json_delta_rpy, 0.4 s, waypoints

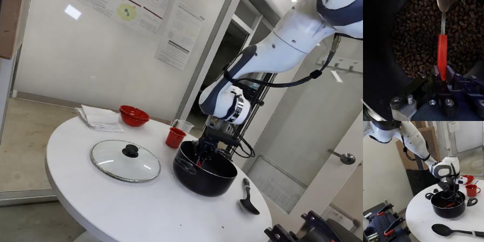R 600 -139 44, -7 3 -100, 48 88 -1, 18. Camera 142 458 369, 72 -65 -24, -53 -75 40

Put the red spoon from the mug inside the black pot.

{"arm": {"position": {"x": 6.8, "y": -5.2, "z": -8.4}, "rotation": {"roll": -0.2, "pitch": -1.1, "yaw": -1.5}, "grip": 0.00}}
